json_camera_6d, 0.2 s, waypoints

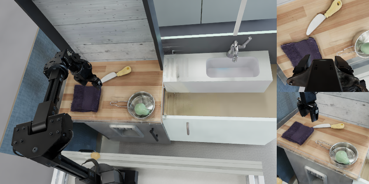R -155 -26 740, 29 45 84, 87 24 -43, 56. Camera 703, -22 -40 -89
{"arm": {"position": [-0.155, -0.026, 0.740], "rotation": [0.393, -0.860, 0.326, 0.872, 0.236, -0.428], "gripper": 0.056}}

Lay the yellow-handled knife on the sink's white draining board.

{"arm": {"position": [-0.132, -0.045, 0.752], "rotation": [0.532, -0.807, 0.256, 0.804, 0.387, -0.451], "gripper": 0.051}}
